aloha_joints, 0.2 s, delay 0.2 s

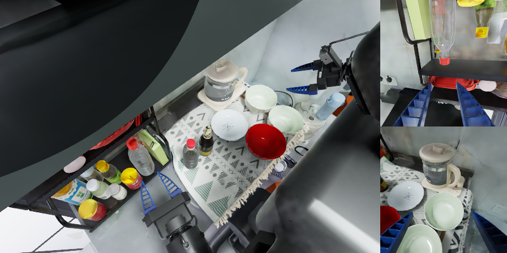R joints 46 -37 -48 -125 74 -58 34, 250 -409 218, 77 32 -55, 39 -92 1, 102. L joints 51 29 -5 -144 -158 7 95, 302 235 252, 98 -18 -5, 18 98 0, 44. Camera 130 255 771, 37 -35 -86, -68 -73 0
[0.892, 0.505, -0.087, -2.514, -2.759, 0.128, 1.656, 0.43, 0.803, -0.650, -0.841, -2.186, 1.283, -1.009, 0.599, 1.00]

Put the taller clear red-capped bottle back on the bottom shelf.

done
